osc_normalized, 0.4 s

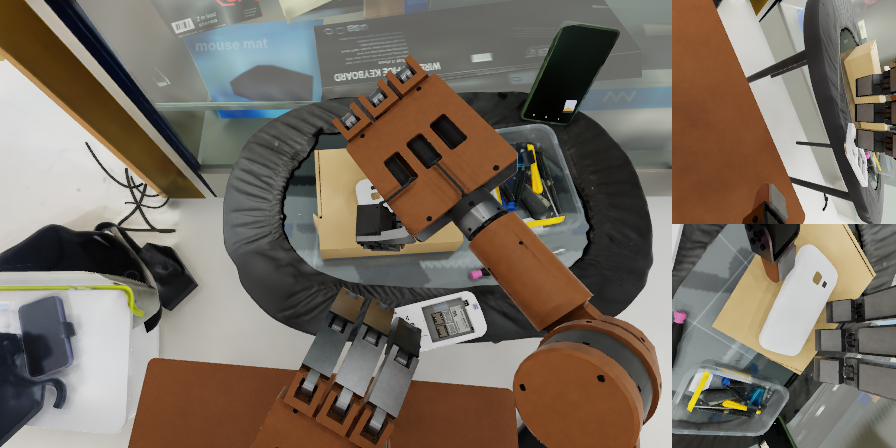R 508 -84 75, -5 -27 -96, -96 27 -2, 49, tips -129 -47 138, -162 -117 127, -127 -136 127, -100 -158 117. L 240 -65 -11, 17 -12 -98, 93 36 11, 114, tips -132 41 142, -206 169 110, -183 201 109, -153 225 99. Camera 274 -41 565, 36 6 -93, 8 -100 -4

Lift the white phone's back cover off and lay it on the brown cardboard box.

[-0.008, 0.017, -0.019, 0.006, 0.006, 0.002, 0.16, 0.000, 0.000, 0.000, 0.000, 0.000, 0.000, 0.000, 0.000, 0.000, 0.000, 0.000, 0.000, -0.003, -0.126, 0.008, 0.075, -0.007, 0.106, -0.88, 0.000, 0.000, 0.000, 0.000, 0.000, 0.000, 0.000, 0.000, 0.000, 0.000, 0.000, 0.000]
